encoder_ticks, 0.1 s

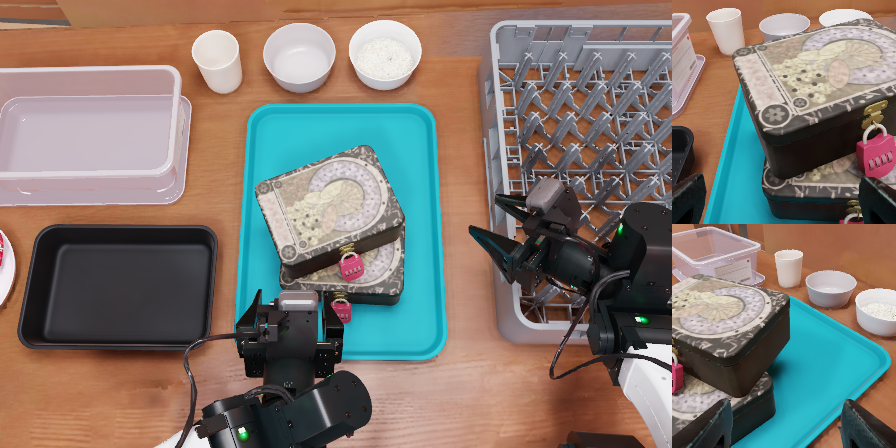R joints -5 64 25 11 -52 -19, 303 -152 187, 63 72 -30, 74 -67 -4, 51. L joints -69 60 22 -10 -60 -39, 216 96 156, 93 0 -37, -3 -100 -7, 75. Camera 27 34 911, 36 1 -93, -3 -100 -2
1987,2771,2332,2176,1462,1828,51,1263,2725,2300,1929,1363,1602,75

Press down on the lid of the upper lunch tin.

2025,2884,2492,2019,1375,1628,44,1229,2857,2435,1769,1312,1350,70
